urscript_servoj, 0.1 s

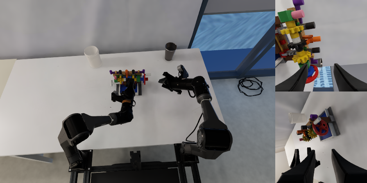R joints -4 81 -57 56 55 -2, 339 -185 234, 48 61 -63, -29 -56 -77, 30. L joints -61 105 -55 -65 -58 -42, 367 -8 204, 98 -16 -14, 11 -18 98, 50. Camera -124 -39 979, 49 0 -87, -5 -100 -3
servoj([-0.0616, 1.4061, -0.9935, 0.9692, 0.9591, -0.0303]) # right
rq_move(178) # right
servoj([-1.0692, 1.8339, -0.9675, -1.1414, -1.0136, -0.7298]) # left
rq_move(126) # left

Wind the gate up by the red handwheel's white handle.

servoj([-0.0030, 1.4867, -1.1191, 0.8483, 0.9951, 0.2664]) # right
rq_move(179) # right
servoj([-0.9676, 1.7847, -0.8247, -0.8689, -0.8066, -0.8025]) # left
